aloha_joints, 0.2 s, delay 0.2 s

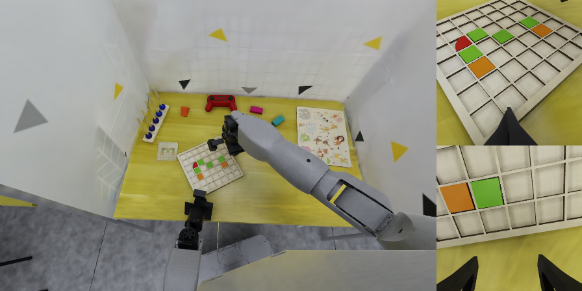R joints -17 -19 35 75 61 -27 79, 534 -137 48, 0 -1 -100, 100 -2 0, 57. L joints -23 10 -20 -91 -4 6 7, 390 37 23, 75 -43 -51, -50 -87 -1, 0. Torso joints -139. Base. Head -17 64. Camera 178 37 886, 42 -13 -90, -31 -95 -1
[-0.408, 0.172, -0.352, -1.583, -0.068, 0.105, 0.123, 0.00, -0.298, -0.324, 0.610, 1.309, 1.063, -0.477, 1.381, 0.63, -0.139, 0.000, 0.000, 0.000, -0.305, 1.125]

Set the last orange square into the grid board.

[-0.411, 0.172, -0.353, -1.593, -0.072, 0.139, 0.121, 0.00, -0.265, -0.379, 0.546, 1.335, 1.022, -0.467, 1.373, 0.65, -0.139, 0.000, 0.000, 0.000, -0.305, 1.126]
